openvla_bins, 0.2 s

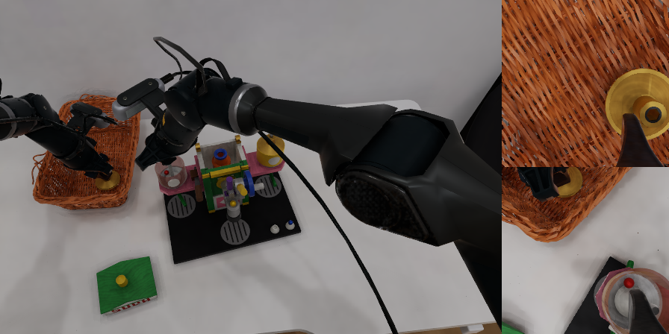R -152 -29 642, -38 27 88, 64 -61 47, 20. L -335 8 790, 13 40 91, 89 35 -28, 33. Camera 695, 0 -60 -80

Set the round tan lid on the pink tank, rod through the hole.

128 128 128 128 128 128 50 129 130 133 128 128 128 87
